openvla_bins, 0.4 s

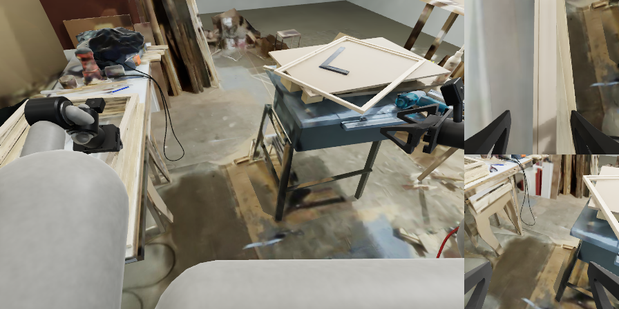R 394 -77 557, -62 -30 73, 76 -47 45, 89. L -356 -24 672, -4 22 98, 99 -9 6, 54. Base. Camera 498, -1 -69 -73

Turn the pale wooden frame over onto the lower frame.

128 128 128 128 128 128 253 128 134 134 127 128 128 41 128 128 128
